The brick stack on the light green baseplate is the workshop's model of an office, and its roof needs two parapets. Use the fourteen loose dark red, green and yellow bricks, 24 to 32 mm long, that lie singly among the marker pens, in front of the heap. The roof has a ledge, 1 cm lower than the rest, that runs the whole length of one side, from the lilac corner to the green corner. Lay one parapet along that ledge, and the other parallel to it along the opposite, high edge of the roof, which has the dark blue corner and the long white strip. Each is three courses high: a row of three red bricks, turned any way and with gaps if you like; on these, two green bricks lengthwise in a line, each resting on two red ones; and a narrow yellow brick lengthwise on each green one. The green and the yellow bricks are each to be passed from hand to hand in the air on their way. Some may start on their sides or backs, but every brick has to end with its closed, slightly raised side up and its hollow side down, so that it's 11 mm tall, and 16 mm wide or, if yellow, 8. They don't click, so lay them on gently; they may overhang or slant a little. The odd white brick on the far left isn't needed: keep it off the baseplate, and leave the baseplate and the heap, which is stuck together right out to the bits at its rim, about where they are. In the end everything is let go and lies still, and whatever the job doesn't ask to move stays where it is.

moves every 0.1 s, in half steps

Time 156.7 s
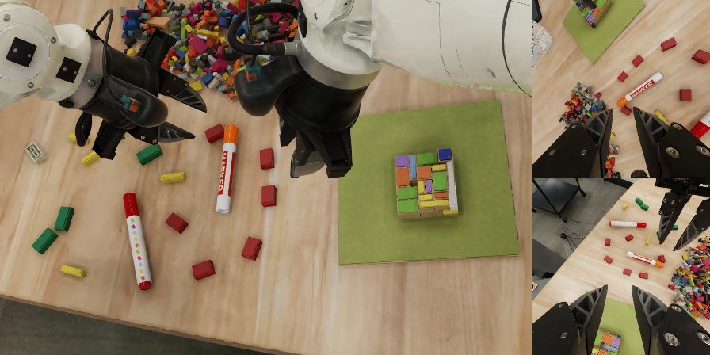C559 R461651329451587492476495597032e528559273 L429658351536593512443532424030e359576283

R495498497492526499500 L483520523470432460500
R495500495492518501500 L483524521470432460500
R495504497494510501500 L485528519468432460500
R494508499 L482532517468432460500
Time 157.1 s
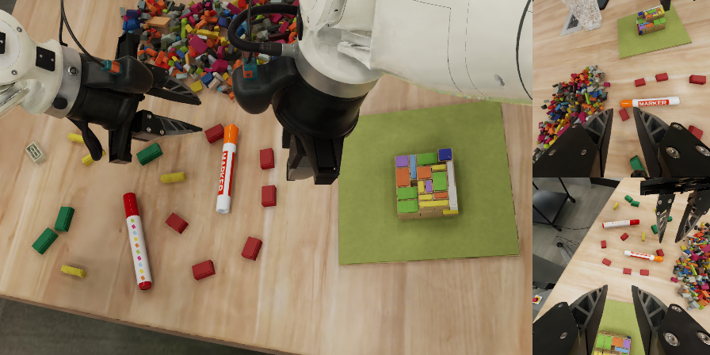C559 R460651328451587494488500599032e529560273 L428662355557581514496520402030e357583279

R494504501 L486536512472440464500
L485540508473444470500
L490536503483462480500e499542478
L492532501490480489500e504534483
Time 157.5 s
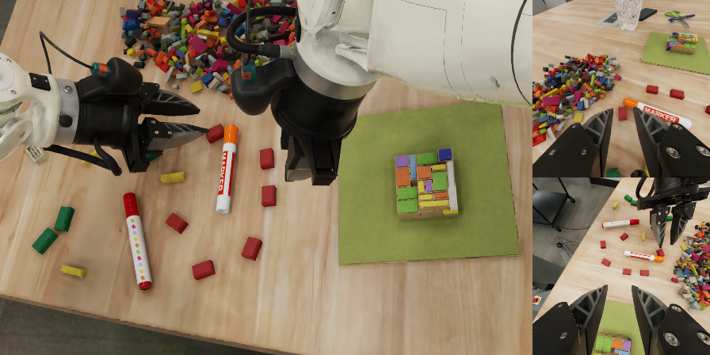C559 R460652328451587494488500599032e529560273 L426669356565572523531502405030e356591274

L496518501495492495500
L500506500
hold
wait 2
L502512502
